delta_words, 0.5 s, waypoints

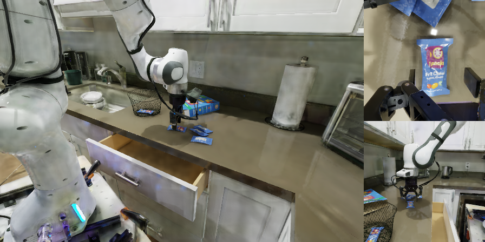R -18 401 764, -1 100 1, -25 1 -97, 66. Camera 430, 1 44 90, 100 -2 0

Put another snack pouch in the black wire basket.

R right 5 down 20 away 5 tipnear 1 close 42
